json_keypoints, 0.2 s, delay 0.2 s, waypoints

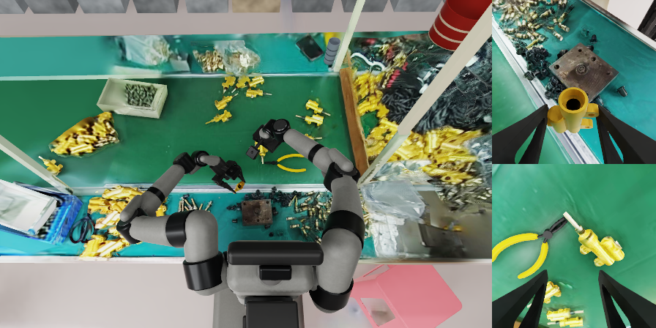R 547 -24 94, 11 -9 -99, 64 77 0, 57. L 353 95 115, -41 -63 -66, -79 61 -9, 54. Camera -114 44 1196, 46 2 -89, 2 -100 -1
{"right": {"points": [534.1, -12.5, 212.4, 522.5, -53.5, 93.8, 572.0, 6.1, 93.6]}, "left": {"points": [402.5, 170.3, 193.8, 324.0, 117.2, 111.4, 382.1, 72.2, 118.1]}}

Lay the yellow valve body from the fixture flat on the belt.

{"right": {"points": [549.7, -38.1, 213.4, 520.0, -63.9, 93.6, 585.8, -22.4, 93.6]}, "left": {"points": [422.4, 179.3, 204.8, 368.0, 128.8, 109.1, 392.0, 106.2, 113.1]}}
